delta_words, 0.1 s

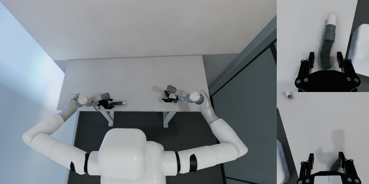R 183 1086 426, -64 68 36, 35 -16 92, 57. L -218 1163 391, 68 71 19, 28 -1 -96, 51. Camera 1194, -1 92 39, 100 1 0

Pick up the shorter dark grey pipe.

R left 30 up 18 away 4 tipaway 3 ccw 4 tipright 1 open 1 L right 1 down 6 away 1 tipaway 0 close 9
